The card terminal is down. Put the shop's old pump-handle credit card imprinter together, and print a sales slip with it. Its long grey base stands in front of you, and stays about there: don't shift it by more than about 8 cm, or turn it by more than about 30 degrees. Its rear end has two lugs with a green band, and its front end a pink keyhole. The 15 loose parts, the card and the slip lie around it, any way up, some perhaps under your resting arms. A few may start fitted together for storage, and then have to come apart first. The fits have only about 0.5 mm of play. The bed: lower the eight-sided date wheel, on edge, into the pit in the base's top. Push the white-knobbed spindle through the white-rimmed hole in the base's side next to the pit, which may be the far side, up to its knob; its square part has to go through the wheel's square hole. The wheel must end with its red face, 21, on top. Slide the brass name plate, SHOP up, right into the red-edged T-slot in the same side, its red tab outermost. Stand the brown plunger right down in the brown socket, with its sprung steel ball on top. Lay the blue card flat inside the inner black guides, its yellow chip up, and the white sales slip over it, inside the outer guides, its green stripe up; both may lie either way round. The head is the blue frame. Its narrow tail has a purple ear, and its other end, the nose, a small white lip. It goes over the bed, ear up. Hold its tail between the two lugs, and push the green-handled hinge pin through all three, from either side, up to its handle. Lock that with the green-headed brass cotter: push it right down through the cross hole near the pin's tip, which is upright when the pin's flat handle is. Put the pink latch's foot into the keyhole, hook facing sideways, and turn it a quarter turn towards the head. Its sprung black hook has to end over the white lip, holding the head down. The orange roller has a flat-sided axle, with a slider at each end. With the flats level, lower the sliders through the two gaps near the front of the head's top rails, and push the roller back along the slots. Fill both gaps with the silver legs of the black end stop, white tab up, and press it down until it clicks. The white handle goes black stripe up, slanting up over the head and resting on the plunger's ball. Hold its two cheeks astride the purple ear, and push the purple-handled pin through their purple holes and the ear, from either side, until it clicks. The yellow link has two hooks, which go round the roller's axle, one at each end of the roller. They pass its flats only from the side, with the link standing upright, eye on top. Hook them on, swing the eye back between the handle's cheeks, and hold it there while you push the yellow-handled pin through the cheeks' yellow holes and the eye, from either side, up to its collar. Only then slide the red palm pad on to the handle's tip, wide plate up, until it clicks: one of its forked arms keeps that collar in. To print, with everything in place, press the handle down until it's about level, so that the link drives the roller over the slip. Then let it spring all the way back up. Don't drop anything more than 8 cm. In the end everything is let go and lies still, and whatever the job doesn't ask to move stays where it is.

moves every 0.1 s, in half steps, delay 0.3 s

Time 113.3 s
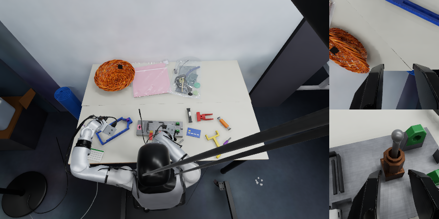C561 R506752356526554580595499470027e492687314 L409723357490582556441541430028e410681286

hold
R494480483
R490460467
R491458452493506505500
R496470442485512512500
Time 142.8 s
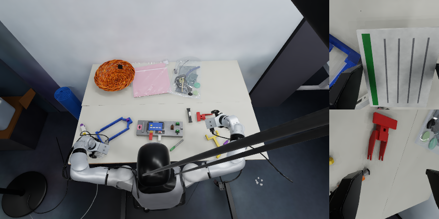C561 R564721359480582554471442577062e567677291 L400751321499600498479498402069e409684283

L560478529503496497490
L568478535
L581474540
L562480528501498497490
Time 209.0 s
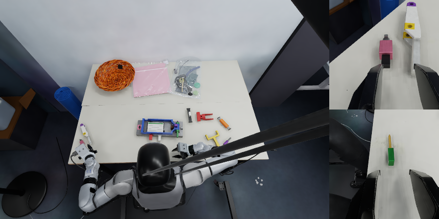C561 R506753317414550496495499600029e567698298 L376749328445542572579498561030e413711255

L493502488
L493502488
L495502491
L496500495
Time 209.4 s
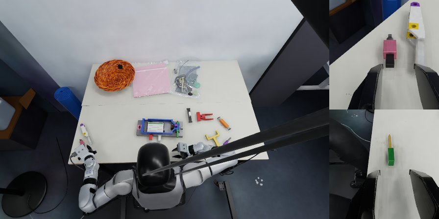C561 R506753317414550496495499600029e567698298 L376749328444542572579498562030e413711255

hold
hold
hold
hold
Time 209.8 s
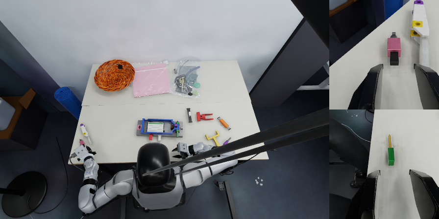C561 R506753317414550496495499600029e567698298 L375749326444542571578500562030e413710254

R487512499
R478522498499498498500
R475526496
R480524497
R481518501
R485516499
R491512499
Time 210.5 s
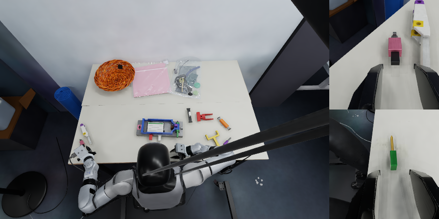C561 R502757316414551495494500600029e565701300 L375749326444542571578500562030e413710254

R489510498
R486510497
R484512497
R486512497
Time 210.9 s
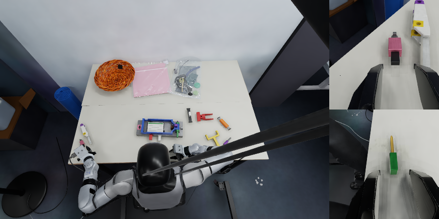C561 R500759316414551495494500600029e564703301 L375749326444542571578500562030e413710254

R491508499
R495504498
R496502500
R495500498498500501471
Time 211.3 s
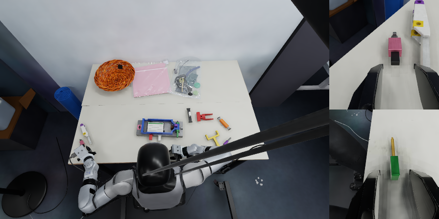C561 R498761316414551495494500600029e564705302 L375749326444542571578500562030e413710254

R495500498498500501471
R497500499500500500486
R497500499500498500494
R497500499500500500494
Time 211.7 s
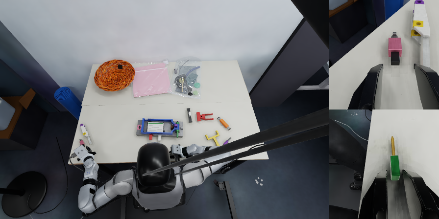C561 R498761316414551495495500600007e563705302 L375749326444542571578500562030e413710254

R497500499500500500494
hold
hold
hold
hold
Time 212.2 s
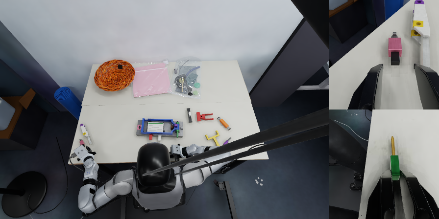C561 R498761316414551495495500600007e564704302 L375749326444542571578500562030e413710254

R501474502502498499494
R501450504504498499494
R506448515518496496494
R505458524527494492494
R507470536536490489494
R510476539539488485494
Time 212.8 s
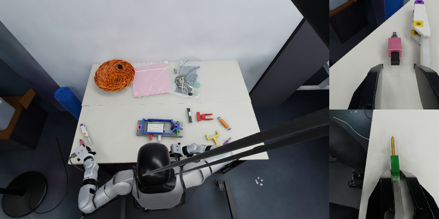C561 R499755317416554496493496600007e565700302 L375749326444542571578500562030e413710254

R510480543541488485494
R510480545544488486494
R511478547545486488494
R512478549545486488494
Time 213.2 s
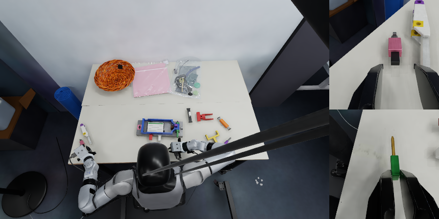C561 R500750324421561504484473595007e565695301 L375749326444542571578500562030e413710254

R510474550545486488494
R511474552545486488494
R509472554545486490494
R509470554543484490494
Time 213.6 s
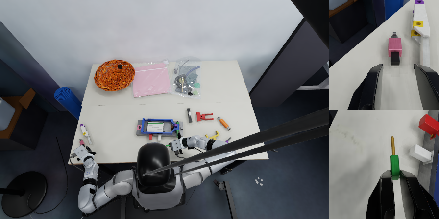C561 R502748330425565512474454585007e565693302 L375749326444542571578500562030e413710254

R507468553543484490494
R506466551543482490494
R505466547544482492494
R502464546544480492494e499504503
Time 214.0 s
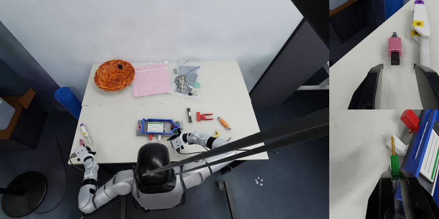C561 R503744338427566521462437568008e565691302 L375749326444542571578500562030e413710254

R500464547544478492494
R498460548544478492494
R500460545544478492494
R501460542542478493494
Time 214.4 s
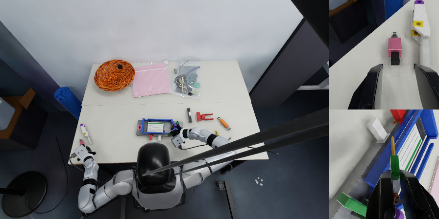C561 R503739345428564528449425542008e564691304 L375749326444542571578500562030e413710254

R499462539541476491494
R499464539541476491494
R500464534540474492494
R502466533539474490494
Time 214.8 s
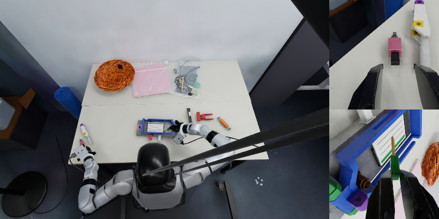C561 R503734351427560532441421515008e563691306 L375749326444542571578500562030e413710254

R501466532537474491494
R500468530537474491494
R502470527536472489494
R503472525536472487494
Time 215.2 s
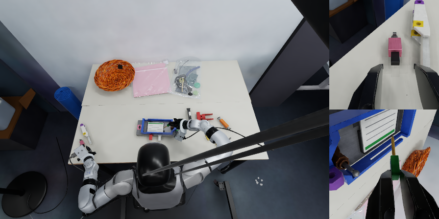C561 R502730356425558531436424487008e561690308 L375749326444542571578500562030e413710254

R505474524534470488494
R506476521533470486494
R508480521531470484494
R510482520531472484494
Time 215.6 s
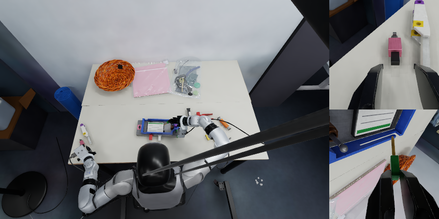C561 R502727358424558528435433463008e559689311 L375749326444542571578500562030e413710254

R511486519530472483494
R513490519529472481494
R517494517527470480494
R520496518526470478494
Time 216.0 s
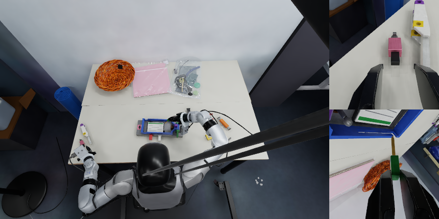C561 R503725360424561523439447440008e556688313 L375749326444542571578500562030e413710254

R523498521525472476494
R524500519524472474494
R528504519524474472494
R533506520524474472494
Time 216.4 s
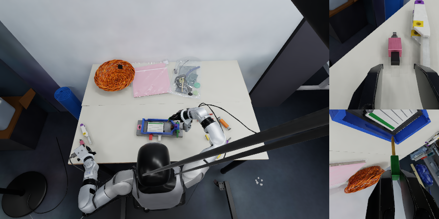C561 R504726362428567517448464422008e554686315 L375749326444542571578500562030e413710254

R535508521521474471494
R538508522521474469494
R535510521519480472494
R534514517514486475494
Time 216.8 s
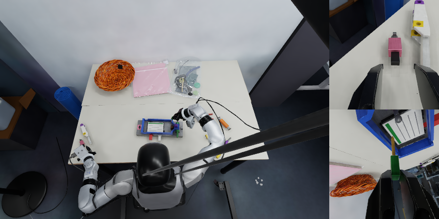C561 R510728364439578513461484409008e551683317 L375749326444542571578500562030e413710254

R527514516508490482494
R518504515507496489494
R514502514507500495494
R509502512506502498494
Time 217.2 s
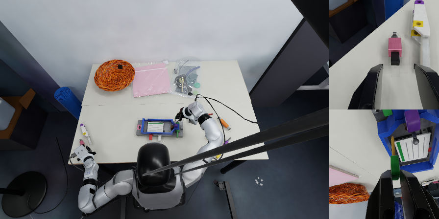C561 R513731365448584512469494405008e549681318 L375749326444542571578500562030e413710254

R509504512506502498494e492490501
R509508512505502496494e491488503
R506506511
R507500512
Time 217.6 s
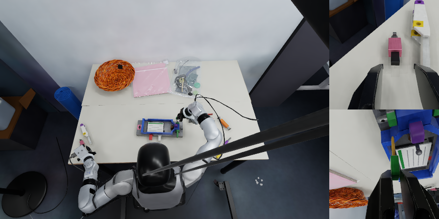C561 R515733366451586512471497404008e548681318 L375749326444542571578500562030e413710254

R505492513504504500494
R504492511
R502490512
R502490512
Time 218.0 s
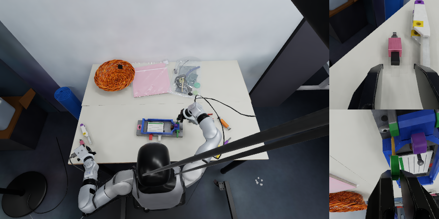C561 R516735365451587511472497404008e548680319 L375749326444542571578500562030e413710254

R502490512
R502492510
R500494506
R499494503
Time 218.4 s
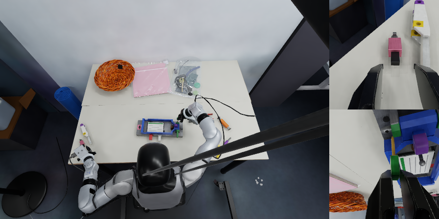C561 R516735366452587512471497404008e547680319 L375749326444542571578500562030e413710254

R499496503
hold
hold
hold
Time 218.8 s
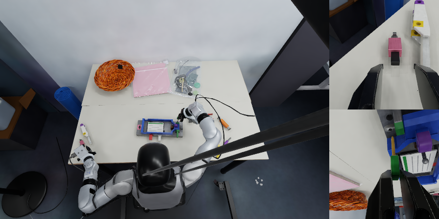C561 R516734367452586513470498404008e547680319 L375749326444542571578500562030e413710254

hold
R499506498
R500512500501500502494
R499512498
R499514498
R499514498503500501494e494494502
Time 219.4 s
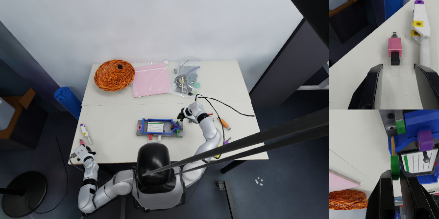C561 R516735367451586514470499405008e547680319 L375749326444542571578500562030e413710254

R499512498e492490501
R500512496
R502514495
R500510496
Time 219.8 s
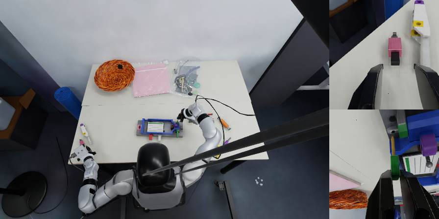C561 R516736367450585516470500405008e547680319 L375749326444542571578500562030e413710254

R500510496
R500512496
R501512497e489494504
R501510497e489494504
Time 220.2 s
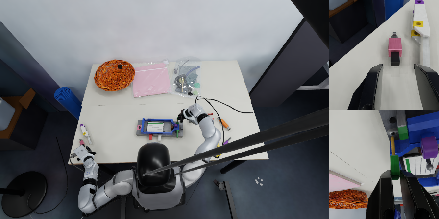C561 R516737367450585516470500405008e546679319 L375749326444542571578500562030e413710254

R506506498
R508506499
R508504499
R506504500
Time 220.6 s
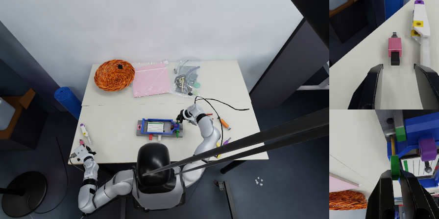C561 R515738367450585515471499404008e545679320 L375749326444542571578500562030e413710254

R506504500
R506504500
R506504500
R503500501
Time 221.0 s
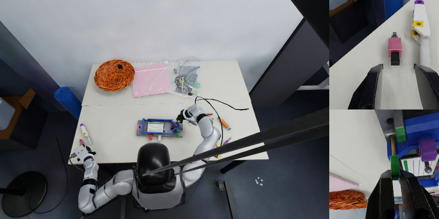C561 R515738367450585515471499404008e545679320 L375749326444542571578500562030e413710254

R496494501
R500490500
R504488499
R497490499
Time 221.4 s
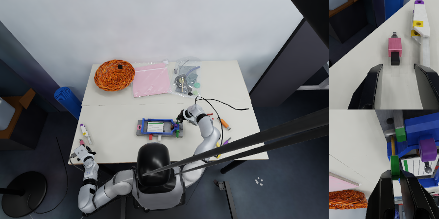C561 R515738367451586515470499405008e545678319 L375749326444542571578500562030e413710254

R495494498
R493496498
R493496498
R491496499
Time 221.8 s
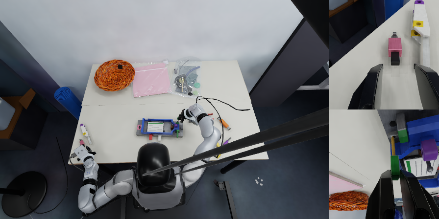C561 R517737367451586516468500405008e546678319 L375749326444542571578500562030e413710254

R491494499
R492496501
R494496500
R496496500
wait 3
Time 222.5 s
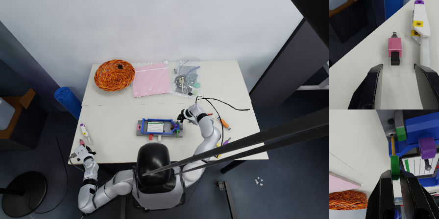C561 R516737367451586515470499405008e546678319 L375749326444542571578500562030e413710254

hold
R502502499
R504504499
R502502499
R502504499
R502504499
R502504499
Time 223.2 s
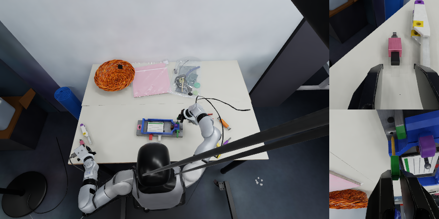C561 R516737367450585515470499405008e546678319 L375749326444542571578500562030e413710254

R502504499
hold
R502506499
R502508499
R503508501
R503506501
R500506500
R500508500
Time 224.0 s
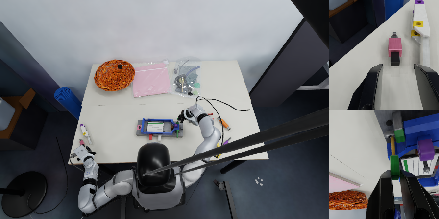C561 R516738367450585515470499405008e546678319 L375749326444542571578500562030e413710254

R500508500
R499504498
hold
hold
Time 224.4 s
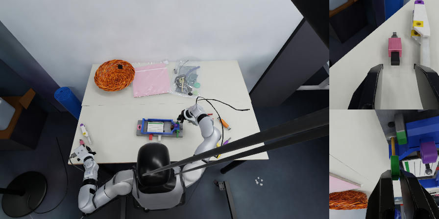C561 R516739367450585515470499405008e546679319 L375749326444542571578500562030e413710254

hold
R502504499
R502508499
R503512501
R503514501
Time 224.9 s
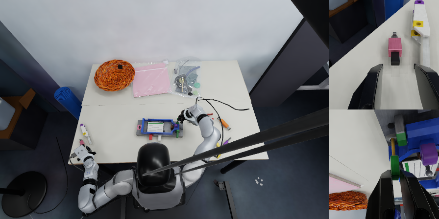C561 R516739367450585515470499405008e546679320 L375749326444542571578500562030e413710254

R503514501
R503516501
R503516501
R503514501
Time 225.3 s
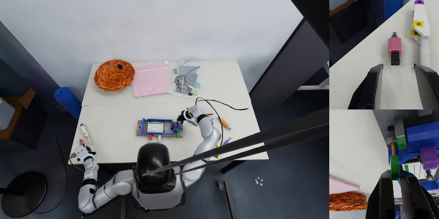C561 R516741367450585515470499405008e546680320 L375749326444542571578500562030e413710254

R503512503
R501514502
R501514502
R503512501
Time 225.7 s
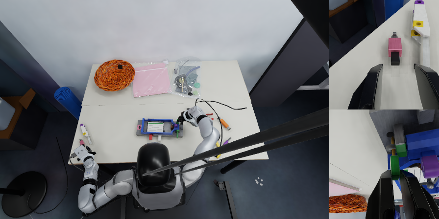C561 R516743366450585514470499405008e545682320 L375749326444542571578500562030e413710254

R504514499
R506516498497502497494
R506512498
R506508498
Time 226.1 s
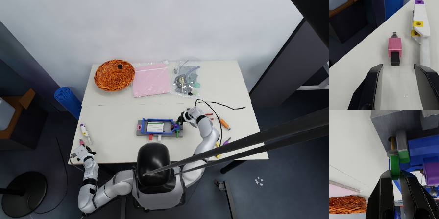C561 R516745367450585515470499405008e545683321 L375749326444542571578500562030e413710254

R505508496
R505510496
R505508496
R505508496
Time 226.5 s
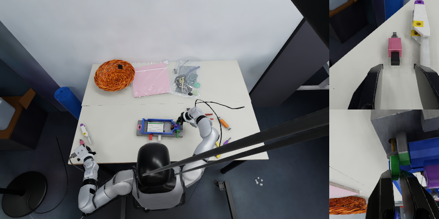C561 R516745367450585515470499405008e545683321 L375749326444542571578500562030e413710254

R505508496
R503508497
R503508497
R505508496
R500500500500500500494
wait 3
R498496501501500502494
R495490504503500503494
R495492504503500503514
R497492503501500502509
R497492503501498502505
R497492503
R495492504
R495494504
R495494504
